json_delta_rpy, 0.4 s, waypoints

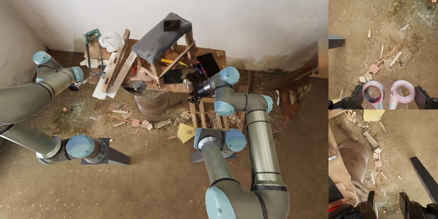R 255 -194 219, 12 38 -92, -95 32 1, 38. L 445 572 63, 3 -7 -100, 89 46 0, 75. Camera -152 -13 1092, 36 -2 -93, -4 -100 1

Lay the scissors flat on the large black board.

{"right": {"position": {"x": -16.9, "y": -1.8, "z": -10.7}, "rotation": {"roll": -1.6, "pitch": -0.2, "yaw": 4.3}}, "left": {"position": {"x": -0.2, "y": 0.0, "z": 0.0}, "grip": 0.39}}
